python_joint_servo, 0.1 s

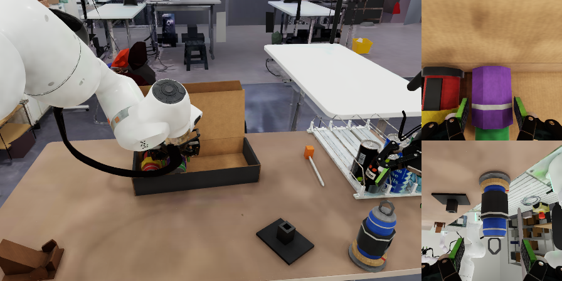R joints -22 -13 2 -140 29 82 28, 288 -373 147, -43 66 -62, -84 -54 1, 84. L joints -33 20 5 -118 42 160 -71, 612 99 38, 51 2 -86, 9 -100 3, 66. Camera -149 53 564, 85 -7 -52, -8 -100 0
right.servo_j([-0.386, -0.222, 0.037, -2.445, 0.512, 1.434, 0.496])
right.gripper.move(0.084)
left.servo_j([-0.574, 0.353, 0.094, -2.063, 0.729, 2.793, -1.236])
left.gripper.move(0.066)

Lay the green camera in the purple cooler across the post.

left.servo_j([-0.568, 0.308, 0.079, -2.067, 0.684, 2.755, -1.187])
